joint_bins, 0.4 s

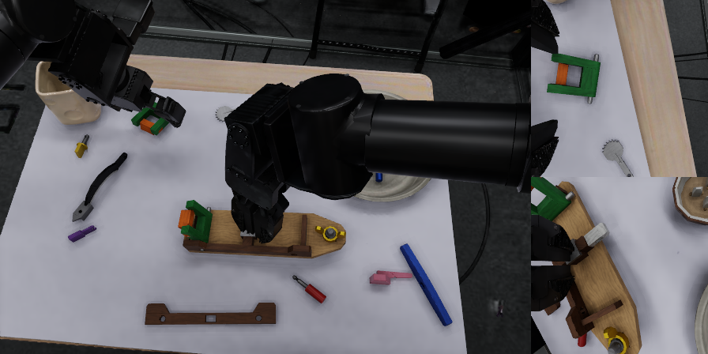R joints -100 -13 111 -91 155 -12 -71, 362 52 87, -27 3 -96, -51 -85 11, 5. L joints -87 37 -83 -57 105 74 19, 571 263 71, 20 -10 -98, -26 -97 5, 80. Camera 155 21 759, 41 3 -91, 7 -100 0

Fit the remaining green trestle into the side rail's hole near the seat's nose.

128 128 128 128 128 128 128 15 124 125 119 128 106 126 103 249
